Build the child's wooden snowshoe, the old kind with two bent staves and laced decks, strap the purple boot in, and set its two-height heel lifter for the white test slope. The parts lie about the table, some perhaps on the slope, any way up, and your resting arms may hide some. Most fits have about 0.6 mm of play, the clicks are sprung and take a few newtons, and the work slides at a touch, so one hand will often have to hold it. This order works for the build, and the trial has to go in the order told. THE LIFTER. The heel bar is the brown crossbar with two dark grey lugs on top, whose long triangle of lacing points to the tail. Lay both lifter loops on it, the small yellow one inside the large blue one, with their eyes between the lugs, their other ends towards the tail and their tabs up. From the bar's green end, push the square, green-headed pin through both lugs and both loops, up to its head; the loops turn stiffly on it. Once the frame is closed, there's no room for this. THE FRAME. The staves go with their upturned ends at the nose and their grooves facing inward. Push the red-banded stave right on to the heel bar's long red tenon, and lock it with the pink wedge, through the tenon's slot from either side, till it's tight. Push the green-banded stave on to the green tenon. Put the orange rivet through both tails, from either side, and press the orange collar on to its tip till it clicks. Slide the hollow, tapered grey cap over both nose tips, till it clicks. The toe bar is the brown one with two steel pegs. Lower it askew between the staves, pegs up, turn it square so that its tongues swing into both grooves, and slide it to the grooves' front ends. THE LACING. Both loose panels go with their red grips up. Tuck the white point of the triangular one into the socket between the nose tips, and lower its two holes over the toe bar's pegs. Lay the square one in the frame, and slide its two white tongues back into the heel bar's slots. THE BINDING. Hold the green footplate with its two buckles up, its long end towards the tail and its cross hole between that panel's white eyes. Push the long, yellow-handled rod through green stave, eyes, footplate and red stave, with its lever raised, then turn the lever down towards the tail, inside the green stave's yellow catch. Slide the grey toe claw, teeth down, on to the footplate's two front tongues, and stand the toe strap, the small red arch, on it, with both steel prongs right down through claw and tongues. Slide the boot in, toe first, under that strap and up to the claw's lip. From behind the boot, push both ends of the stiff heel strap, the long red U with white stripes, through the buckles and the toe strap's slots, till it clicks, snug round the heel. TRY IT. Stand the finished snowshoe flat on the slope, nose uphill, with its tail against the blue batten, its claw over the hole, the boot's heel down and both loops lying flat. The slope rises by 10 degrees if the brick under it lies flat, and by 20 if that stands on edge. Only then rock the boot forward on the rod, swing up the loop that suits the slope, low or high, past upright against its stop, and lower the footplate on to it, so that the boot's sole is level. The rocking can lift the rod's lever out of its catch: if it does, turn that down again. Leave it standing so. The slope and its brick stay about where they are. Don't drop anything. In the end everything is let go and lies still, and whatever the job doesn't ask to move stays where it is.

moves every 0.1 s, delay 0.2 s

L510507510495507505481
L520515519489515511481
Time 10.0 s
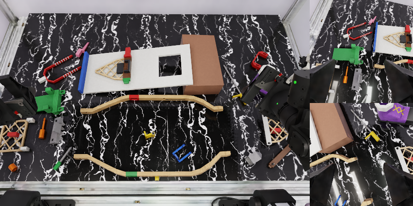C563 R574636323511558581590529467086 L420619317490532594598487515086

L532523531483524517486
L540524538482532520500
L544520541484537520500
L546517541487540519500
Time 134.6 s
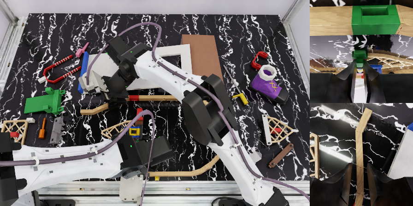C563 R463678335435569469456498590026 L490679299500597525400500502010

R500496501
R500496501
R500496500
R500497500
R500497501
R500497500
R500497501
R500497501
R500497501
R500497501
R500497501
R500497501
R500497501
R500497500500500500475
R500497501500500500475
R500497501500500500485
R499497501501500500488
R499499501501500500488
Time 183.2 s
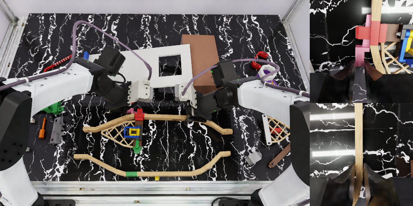C563 R529679324429571501503501600013 L483679331553585497496499400026

L485504499498496506500
L485504499498496506500
L485504499498497506500
L487504498499497506500
L489503498499498505500
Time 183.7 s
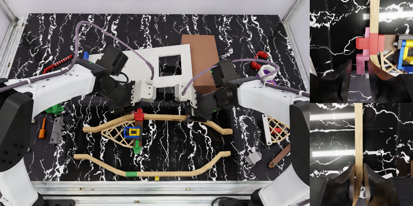C563 R529679324429571501503501600013 L484679331554584497495500400027

L486494498499498504500
L484485499
L482472500498496502500
L483459502498494502500
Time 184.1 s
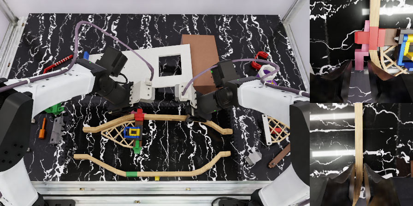C563 R529679324429571501503501600013 L481680330549587496498497400027

L493460505494484505500
L501467505489475509500
L506480501484466513500
L507491498481461515500
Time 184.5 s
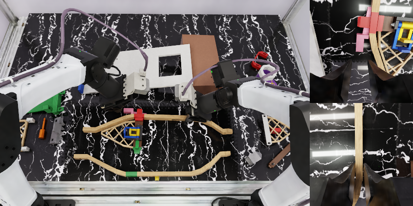C563 R529679324429571501503501600013 L477669332546589498511492401027

L508503492479458517500
L509506491480457517500
L509506494484455517500
L510506497486454517500
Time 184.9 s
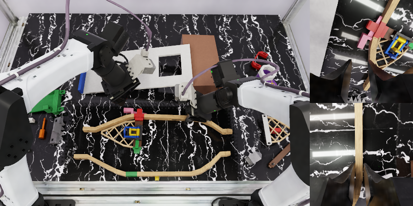C563 R529679324429571501503501600013 L479665334536593498543482412027

L511510498489454518500
L512514499490454518500
L512517498493454518500
L511518498495454518500
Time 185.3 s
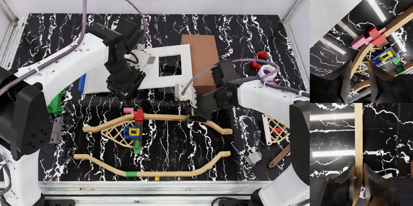C563 R529679324429571501503501600013 L482667334520598498582482446027

L510516499498459515500
L510513501500464513500
L507510501501476509500
L505507502501486506500
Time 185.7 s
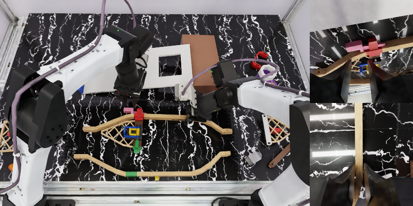C563 R529679324429571501503501600013 L485670333507600497598492479027

L504505501501494504500
L504504502502498502500
L504505501
L504505501
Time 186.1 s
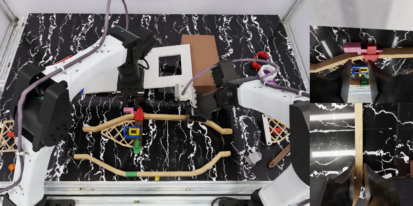C563 R529679325429571502503501600013 L486671333503600498600497496027

L503505500
L502505500
L501504501
L500502502
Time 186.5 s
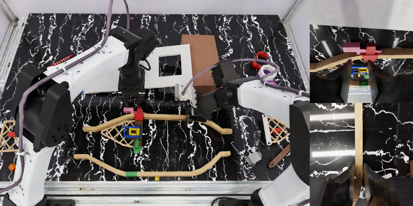C563 R529679325429571502503501600013 L486672333501600499600499496027

hold
hold
hold
hold
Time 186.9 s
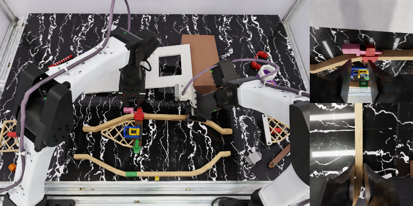C563 R529679325429571502503501600013 L487672333501600499600499495027

hold
hold
L499501499499500501540
L499501499499500501540
